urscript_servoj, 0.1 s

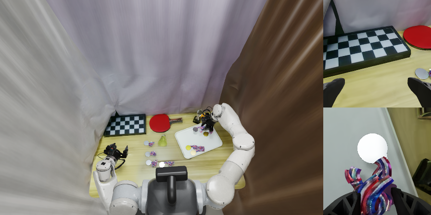R joints -4 -45 -22 -53 33 -5 66, 502 -303 67, 0 34 -94, 100 1 0, 33. L joints 116 -80 -124 -134 6 50 -51, 357 301 151, 79 -23 -57, -28 -96 0, 82. Camera -107 40 1319, 54 -2 -84, -6 -100 -1
servoj([-0.0729, -0.7791, -0.3910, -0.9173, 0.5813, -0.0798, 1.1518]) # right
rq_move(152) # right
servoj([2.0222, -1.4025, -2.1617, -2.3430, 0.0984, 0.8702, -0.8953]) # left
rq_move(0) # left

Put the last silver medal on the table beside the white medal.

servoj([-0.0576, -0.7405, -0.3916, -1.0117, 0.5707, -0.0267, 1.1279]) # right
rq_move(255) # right
